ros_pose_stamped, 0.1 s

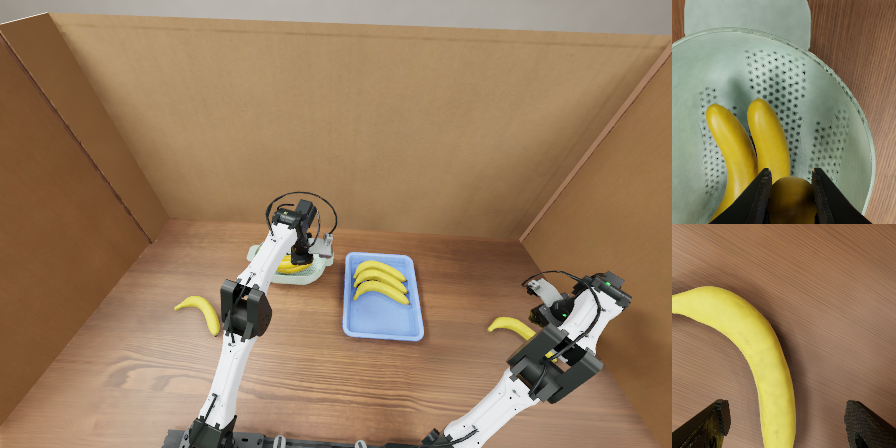R 358 -624 123, 31 -1 -95, 47 -87 16, 58. L 503 100 141, 21 -9 -97, -97 -12 -20, 22. Camera -49 -19 901, 69 3 -72, 6 -100 2
right_pose: {position: {x: 0.3575, y: -0.6244, z: 0.1231}, orientation: {x: 0.956, y: 0.251, z: 0.148, w: 0.046}}
right_gripper: {position: 0.0579}
left_pose: {position: {x: 0.5028, y: 0.1003, z: 0.1409}, orientation: {x: -0.742, y: 0.661, z: -0.110, w: 0.037}}
left_gripper: {position: 0.0219}

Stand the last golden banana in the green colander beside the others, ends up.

right_pose: {position: {x: 0.3528, y: -0.6419, z: 0.0972}, orientation: {x: 0.959, y: 0.248, z: 0.124, w: 0.053}}
right_gripper: {position: 0.0582}
left_pose: {position: {x: 0.5055, y: 0.1157, z: 0.1192}, orientation: {x: -0.758, y: 0.646, z: -0.084, w: 0.035}}
left_gripper: {position: 0.0000}
